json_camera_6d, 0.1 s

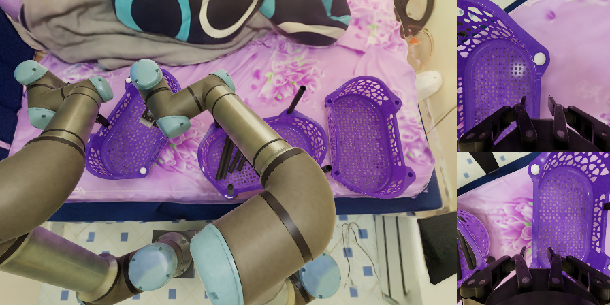R -228 -127 852, -9 21 97, -89 -46 2, 50. L -523 -126 923, 12 32 94, -88 -40 25, 50. Camera 933, -1 -26 -96
{"right": {"position": [-0.228, -0.127, 0.852], "rotation": [-0.455, 0.861, -0.226, -0.886, -0.464, 0.018], "gripper": 0.050}, "left": {"position": [-0.523, -0.126, 0.923], "rotation": [-0.452, 0.860, -0.236, -0.884, -0.396, 0.250], "gripper": 0.050}}

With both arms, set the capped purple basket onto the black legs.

{"right": {"position": [-0.230, -0.124, 0.865], "rotation": [-0.454, 0.862, -0.226, -0.886, -0.463, 0.017], "gripper": 0.044}, "left": {"position": [-0.521, -0.122, 0.935], "rotation": [-0.453, 0.860, -0.236, -0.883, -0.396, 0.252], "gripper": 0.044}}
